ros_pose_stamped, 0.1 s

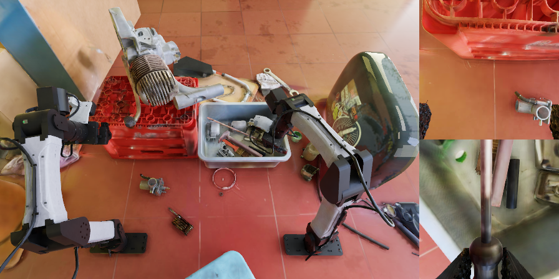R 336 -203 173, 8 13 -99, 87 -49 0, 25. L 274 390 316, 48 -3 -88, 0 -100 3, 94. Camera -142 7 937, 54 2 -84, 1 -100 -1
right_pose: {position: {x: 0.3360, y: -0.2034, z: 0.1728}, orientation: {x: -0.861, y: -0.502, z: -0.066, w: 0.038}}
right_gripper: {position: 0.0246}
left_pose: {position: {x: 0.2741, y: 0.3902, z: 0.3162}, orientation: {x: 0.969, y: 0.001, z: 0.245, w: 0.014}}
left_gripper: {position: 0.0940}

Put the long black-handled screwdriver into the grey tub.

right_pose: {position: {x: 0.3957, y: -0.1886, z: 0.1411}, orientation: {x: -0.866, y: -0.481, z: -0.124, w: 0.052}}
right_gripper: {position: 0.0000}
left_pose: {position: {x: 0.2740, y: 0.3901, z: 0.3164}, orientation: {x: 0.969, y: 0.000, z: 0.245, w: 0.014}}
